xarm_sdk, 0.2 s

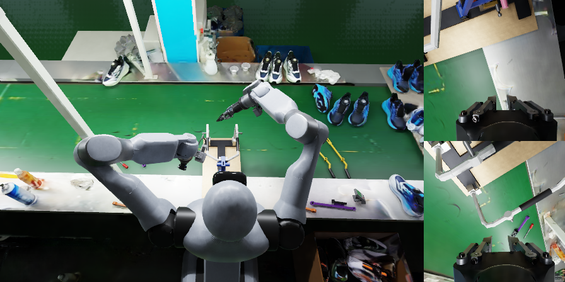R 608 29 307, 1 67 -74, -88 36 32, 29. L 354 206 221, 14 16 -98, -96 26 -9, 19. Camera -192 33 1330, 54 2 -84, 3 -100 -1
right.set_servo_cartesian([607.7, 28.6, 306.7, 156.7, 36.5, -126.9])
right.set_gripper_position(274)
left.set_servo_cartesian([353.7, 205.5, 220.8, -174.6, 10.9, -104.3])
left.set_gripper_position(185)

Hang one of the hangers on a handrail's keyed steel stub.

right.set_servo_cartesian([607.7, 28.6, 306.9, 156.7, 36.6, -126.9])
left.set_servo_cartesian([337.5, 232.7, 207.5, -171.9, 8.0, -95.4])
left.set_gripper_position(176)
